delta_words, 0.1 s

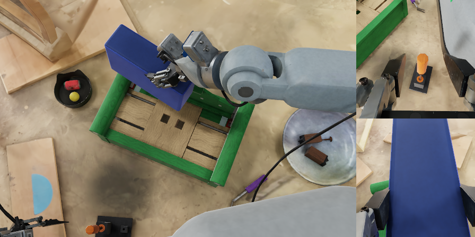R -57 817 366, -61 70 38, 55 2 84, 69. L -262 893 -28, 74 65 15, 19 0 -98, 47. Camera 1221, 0 96 27, 100 0 0

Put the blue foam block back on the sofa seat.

R right 20 down 51 near 40 ccw 5 tipright 2 close 11 L right 0 open 1
